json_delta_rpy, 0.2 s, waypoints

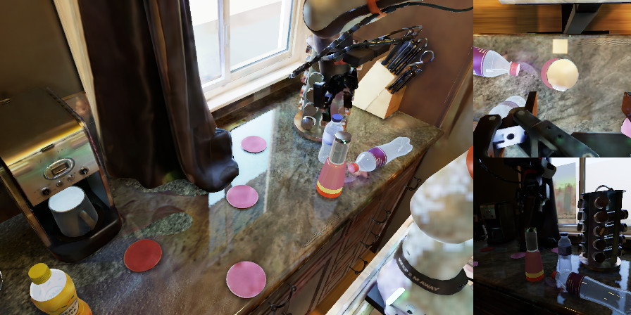R 338 -123 271, -30 1 -95, 2 100 0, 88. Camera -7 548 749, 55 -50 -66, -67 -74 0

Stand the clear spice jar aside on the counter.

{"arm": {"position": {"x": -3.6, "y": -13.1, "z": 2.5}, "rotation": {"roll": 0.1, "pitch": 2.6, "yaw": 1.0}}}
